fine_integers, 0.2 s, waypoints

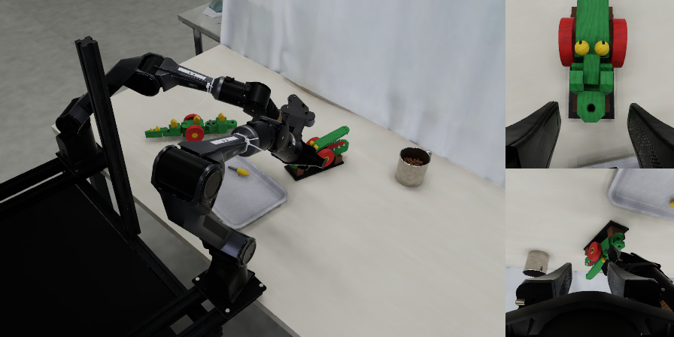R 282 -240 187, 63 13 -76, -20 98 0, 44. L 379 -141 96, 47 -16 -86, -32 -95 0, 58. Camera -424 -796 967, 52 52 -68, 71 -70 0
28190,-24014,18652,-2449,24311,917,4392,37914,-14067,9642,29145,-4787,7837,5784

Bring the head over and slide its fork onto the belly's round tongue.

28201,-24012,18662,-2446,24307,918,4428,38701,-14106,8454,29134,-4762,7822,5800
